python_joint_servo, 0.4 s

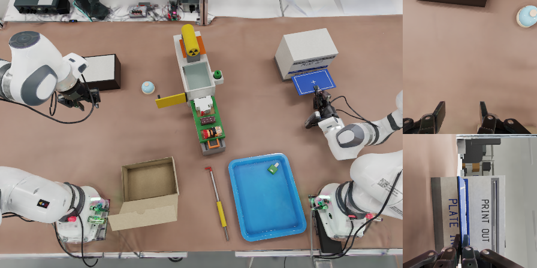R joints -40 42 19 -155 144 84 71, 504 -513 76, 98 18 0, -1 1 100, 3. L joints -21 -35 6 -157 4 123 -30, 333 445 252, 0 0 -100, 22 -98 0, 46. Camera -86 18 1053, 35 1 -94, -1 -100 -1
right.servo_j([-0.704, 0.727, 0.328, -2.703, 2.510, 1.471, 1.246])
right.gripper.move(0.003)
left.servo_j([-0.362, -0.613, 0.105, -2.739, 0.073, 2.142, -0.522])
left.gripper.move(0.046)

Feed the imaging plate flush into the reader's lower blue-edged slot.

right.servo_j([-0.692, 0.730, 0.326, -2.674, 2.496, 1.494, 1.269])
right.gripper.move(0.000)
